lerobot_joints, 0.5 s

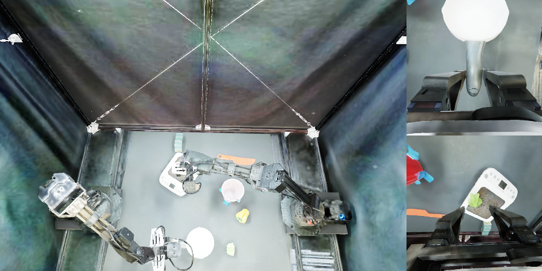R joints -17 41 -37 1 84 -110, 155 56 102, 0 1 -100, -6 100 1, 61. L joints -38 1 32 39 45 -69, -155 117 107, 18 -49 -85, -98 -13 -13, 23. Camera -203 10 1237, 44 -1 -90, 2 -100 2
{"right_j1.pos": -16.9, "right_j2.pos": 41.3, "right_j3.pos": -37.2, "right_j4.pos": 0.8, "right_j5.pos": 84.4, "right_j6.pos": -109.6, "right_grip.pos": 100, "left_j1.pos": -37.8, "left_j2.pos": 1.3, "left_j3.pos": 31.7, "left_j4.pos": 38.6, "left_j5.pos": 45.5, "left_j6.pos": -68.6, "left_grip.pos": 38}

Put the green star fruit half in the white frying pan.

{"right_j1.pos": -17.0, "right_j2.pos": 43.6, "right_j3.pos": -32.0, "right_j4.pos": 0.7, "right_j5.pos": 77.7, "right_j6.pos": -109.8, "right_grip.pos": 100, "left_j1.pos": -37.8, "left_j2.pos": 1.3, "left_j3.pos": 31.7, "left_j4.pos": 38.6, "left_j5.pos": 45.4, "left_j6.pos": -68.6, "left_grip.pos": 0}
